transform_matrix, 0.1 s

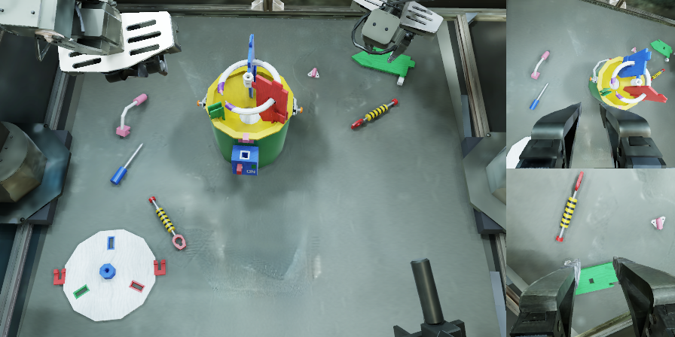R 219 -213 123, -15 8 -99, 49 87 0, 33. L 47 161 288, 41 -22 -89, 7 -96 27, 23. Camera -374 3 836, 44 2 -90, 3 -100 -1
right matrix: -0.861 0.488 -0.145 0.219 0.481 0.873 0.077 -0.213 0.165 -0.003 -0.986 0.123; gripper: 0.033
left matrix: 0.909 0.073 0.409 0.047 0.175 -0.960 -0.217 0.161 0.377 0.269 -0.886 0.288; gripper: 0.023

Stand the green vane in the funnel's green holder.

right matrix: -0.918 0.396 0.007 0.224 0.396 0.918 -0.006 -0.247 -0.009 -0.003 -1.000 0.098; gripper: 0.032
left matrix: 0.900 -0.119 0.419 0.049 0.005 -0.959 -0.284 0.181 0.436 0.258 -0.863 0.292; gripper: 0.024
